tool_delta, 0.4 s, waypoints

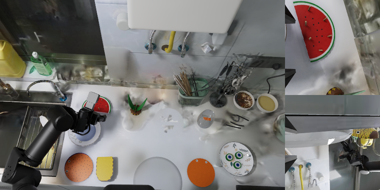R 156 1241 62, -47 -26 85, 12 -97 -23, 38. L -212 1163 475, 18 85 49, 92 3 -38, 79. Camera 1252, 2 89 45, 100 -2 0

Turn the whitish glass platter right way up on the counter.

R500500500500500500499 L570451542512488472499
